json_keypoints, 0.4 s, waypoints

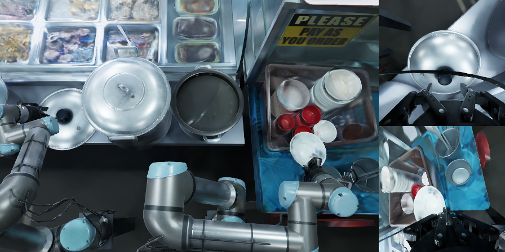R 229 -581 277, 44 -11 -89, -87 19 -45, 5. L 533 512 76, 32 -27 -91, 64 77 0, 80. Camera 81 -122 1308, 30 -1 -95, -2 -100 1
{"right": {"points": [176.6, -567.5, 384.7, 239.7, -583.1, 283.0, 218.1, -578.4, 271.9]}, "left": {"points": [494.5, 544.8, 185.3, 565.3, 550.4, 76.4, 501.2, 474.0, 76.5]}}

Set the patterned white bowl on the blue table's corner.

{"right": {"points": [54.7, -589.3, 293.0, 120.7, -585.4, 192.4, 103.3, -587.8, 182.9]}, "left": {"points": [494.6, 544.8, 185.3, 565.4, 550.5, 76.5, 501.2, 474.0, 76.5]}}
